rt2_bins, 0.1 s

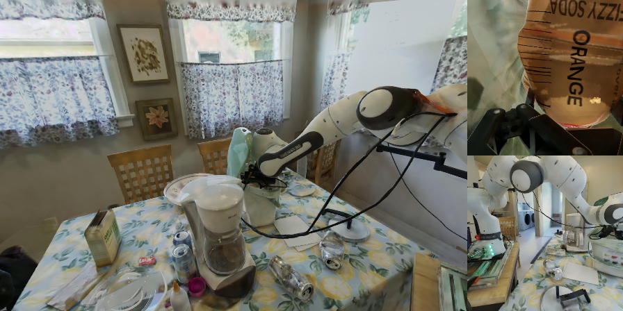R 767 -231 96, 28 -9 -95, 75 64 17, 75. Camera 230 476 639, 63 -69 -36, -75 -65 -6

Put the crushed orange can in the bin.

0 128 128 132 128 128 128 38
